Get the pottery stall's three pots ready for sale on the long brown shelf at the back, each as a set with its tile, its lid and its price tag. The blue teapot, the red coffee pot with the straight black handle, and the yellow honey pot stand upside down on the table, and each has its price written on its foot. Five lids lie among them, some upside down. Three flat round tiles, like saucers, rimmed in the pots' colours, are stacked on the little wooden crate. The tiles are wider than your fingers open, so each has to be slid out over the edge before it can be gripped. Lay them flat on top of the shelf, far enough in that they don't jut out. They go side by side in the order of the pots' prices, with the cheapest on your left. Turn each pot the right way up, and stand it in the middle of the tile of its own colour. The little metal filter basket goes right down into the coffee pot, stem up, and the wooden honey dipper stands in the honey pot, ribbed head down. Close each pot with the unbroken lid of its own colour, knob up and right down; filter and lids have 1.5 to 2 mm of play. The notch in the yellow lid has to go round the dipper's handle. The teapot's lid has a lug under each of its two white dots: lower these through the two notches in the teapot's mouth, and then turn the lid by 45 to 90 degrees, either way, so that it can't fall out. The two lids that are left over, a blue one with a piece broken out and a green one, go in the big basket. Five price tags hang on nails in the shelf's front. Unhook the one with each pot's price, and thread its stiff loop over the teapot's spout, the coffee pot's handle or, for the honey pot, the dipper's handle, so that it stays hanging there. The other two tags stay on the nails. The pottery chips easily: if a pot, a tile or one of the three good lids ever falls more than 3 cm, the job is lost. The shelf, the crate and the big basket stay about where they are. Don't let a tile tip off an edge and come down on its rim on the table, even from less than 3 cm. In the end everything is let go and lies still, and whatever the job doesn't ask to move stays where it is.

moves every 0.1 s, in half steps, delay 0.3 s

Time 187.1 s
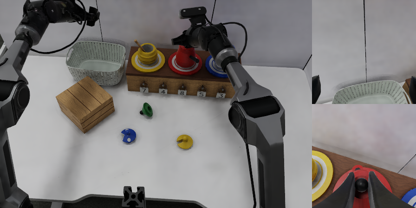C552 R519667451479562575597502525014 L440650464519558579596504474099

R498502498500500502519
R500502498500500502519
R500502498500500500514
R500494502
R503474486
R507456471
R503450451501498506500
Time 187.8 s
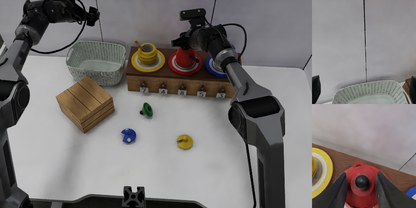C552 R519669451479563575597502525032 L440650464519558579596504474099

R500454440499496510500
R474486418498494522500
R449514404499492534500
R426544393504496540500
